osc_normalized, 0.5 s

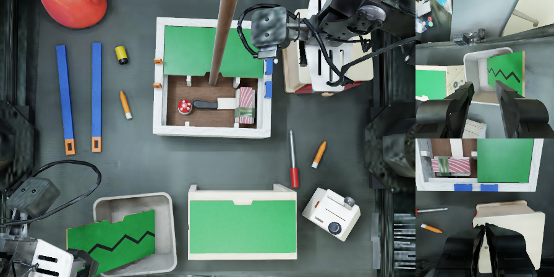R 152 -179 190, 1 3 -100, 100 -2 1, 0. L -188 186 213, -25 -40 -88, 0 91 -42, 29. Camera -2 3 701, 3 -3 -100, 0 -100 3

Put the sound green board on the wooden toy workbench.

[0.243, 0.215, -0.134, -0.030, -0.004, 0.002, 1.00, 0.219, -0.048, 0.093, 0.154, 0.004, -0.151, 0.06]
